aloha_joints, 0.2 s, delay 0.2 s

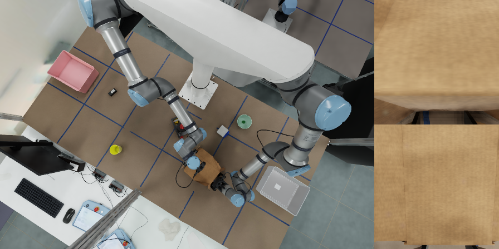R joints 29 6 20 -78 108 -13, 519 217 123, -1 -7 -100, 99 -17 1, 59. L joints -60 -119 -43 -171 -151 32, 576 471 19, -8 -50 -86, -99 16 0, 70. Camera 445 151 1362, -10 -6 -99, -50 87 0
[-1.047, -2.069, -0.742, -2.991, -2.628, 0.562, 0.80, 0.515, 0.102, 0.341, -1.364, 1.888, -0.221, 0.68]

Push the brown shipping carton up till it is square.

[-1.092, -2.014, -0.832, -2.948, -2.656, 0.561, 0.80, 0.526, 0.015, 0.552, -1.492, 1.895, -0.230, 0.68]
